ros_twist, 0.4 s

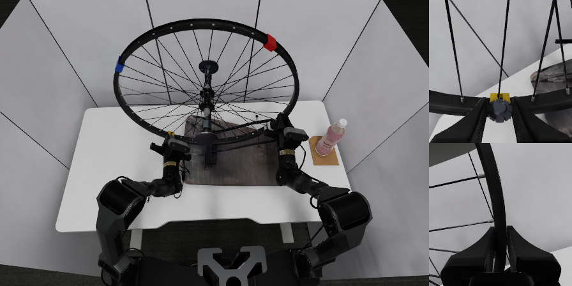R 446 -251 287, 99 -6 13, -2 -95 -30, 13. L 447 161 162, 98 6 -20, -6 -83 -55, 28. Camera -81 11 1035, 50 -2 -87, -4 -100 0

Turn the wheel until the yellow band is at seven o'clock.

right_twist: {linear: {x: 0.000, y: 0.000, z: 0.000}, angular: {x: 0.00, y: 0.00, z: 0.00}}
right_gripper: {position: 0.008}
left_twist: {linear: {x: 0.002, y: -0.005, z: -0.003}, angular: {x: 0.00, y: -0.13, z: 0.19}}
left_gripper: {position: 0.000}
